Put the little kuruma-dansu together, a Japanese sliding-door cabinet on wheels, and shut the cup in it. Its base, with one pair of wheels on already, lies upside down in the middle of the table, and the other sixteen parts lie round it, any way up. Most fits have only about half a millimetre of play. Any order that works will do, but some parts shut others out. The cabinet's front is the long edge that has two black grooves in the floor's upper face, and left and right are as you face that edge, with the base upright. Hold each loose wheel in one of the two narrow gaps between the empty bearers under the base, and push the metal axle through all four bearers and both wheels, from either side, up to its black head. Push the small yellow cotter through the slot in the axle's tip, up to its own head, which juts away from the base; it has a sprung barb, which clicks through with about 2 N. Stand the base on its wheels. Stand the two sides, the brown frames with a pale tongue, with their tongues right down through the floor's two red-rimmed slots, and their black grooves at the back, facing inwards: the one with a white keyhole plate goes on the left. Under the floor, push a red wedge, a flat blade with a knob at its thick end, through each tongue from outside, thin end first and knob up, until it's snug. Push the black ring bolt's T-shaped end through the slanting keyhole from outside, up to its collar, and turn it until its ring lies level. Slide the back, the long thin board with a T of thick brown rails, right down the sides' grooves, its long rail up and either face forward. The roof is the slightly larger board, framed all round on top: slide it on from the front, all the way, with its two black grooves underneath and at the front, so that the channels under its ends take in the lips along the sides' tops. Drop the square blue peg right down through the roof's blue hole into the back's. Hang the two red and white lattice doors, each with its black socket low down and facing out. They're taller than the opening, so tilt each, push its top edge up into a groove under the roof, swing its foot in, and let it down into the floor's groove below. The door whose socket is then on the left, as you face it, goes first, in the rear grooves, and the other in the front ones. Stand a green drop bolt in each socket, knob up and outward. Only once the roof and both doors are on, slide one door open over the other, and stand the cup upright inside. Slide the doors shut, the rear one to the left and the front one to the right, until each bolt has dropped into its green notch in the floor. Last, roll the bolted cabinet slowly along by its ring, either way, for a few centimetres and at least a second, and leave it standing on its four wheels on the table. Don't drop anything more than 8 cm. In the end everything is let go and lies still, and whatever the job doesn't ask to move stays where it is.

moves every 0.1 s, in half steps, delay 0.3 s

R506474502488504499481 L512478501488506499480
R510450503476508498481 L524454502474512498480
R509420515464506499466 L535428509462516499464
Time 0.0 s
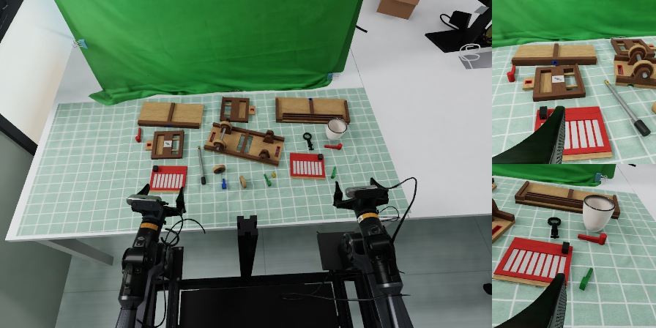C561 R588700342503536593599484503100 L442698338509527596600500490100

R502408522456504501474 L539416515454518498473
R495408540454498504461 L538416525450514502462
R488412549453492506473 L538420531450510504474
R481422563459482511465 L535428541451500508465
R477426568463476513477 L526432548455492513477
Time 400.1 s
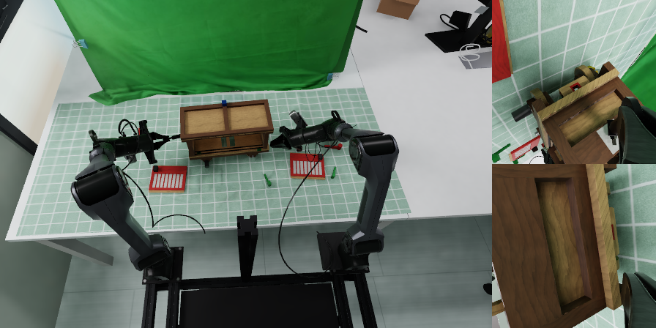C561 R528723392420558512558581492000 L435707389556560557478444580006

L500492506
L500492504
L500494504
L500496502
hold
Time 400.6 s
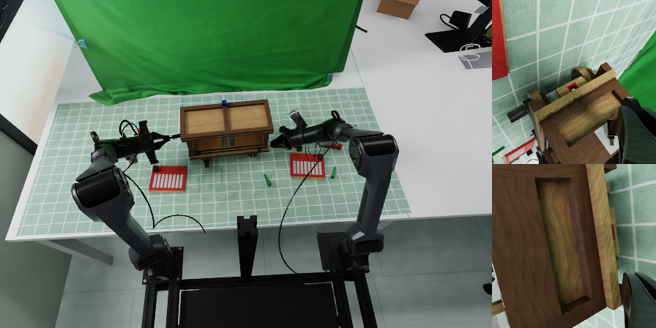C561 R528723392420558512558581492000 L435707389554559559476443579006

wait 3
R496500500 L504500500
R490500497 L506500500
R486500497 L510500501
R486500497 L510500501
R490500497 L510500501
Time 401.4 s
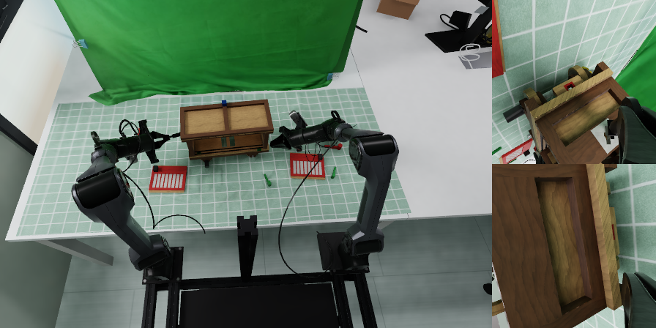C561 R528723392420558512558581492000 L435706390554559560475443578006

L510500499
L510502497
L510502497
L510502495
L508502495
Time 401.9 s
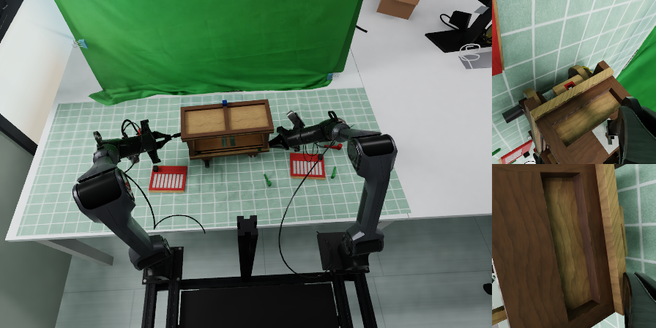C561 R526723392420558512558581492000 L436706390553559561475442578006

L508502495
L508502495
L509504493
L509504493
L511502493
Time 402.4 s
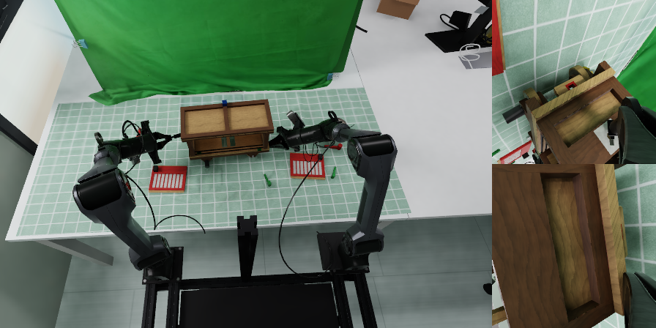C561 R526723392420558512558581492000 L436707389552559561475442577006

L509500493
L511500491498506500494
L511498491498506500494
L511496491498506500494
L511496491498506500494
L511496491498506498494
L511494491498506498494
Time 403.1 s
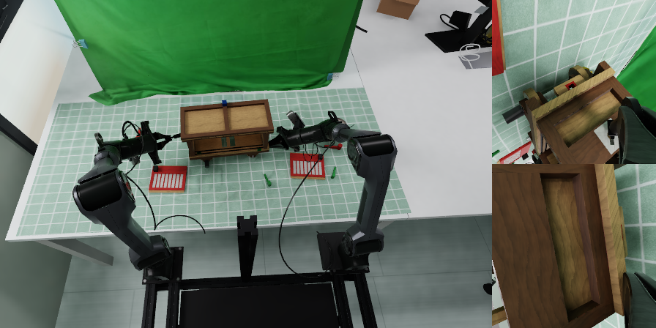C561 R526723392420558512558581492000 L436707389552559562474442577006

L511494491498506498494
L511494491498506498494
L512496495498510498494
L512496499498514496494
L512498501498516496494
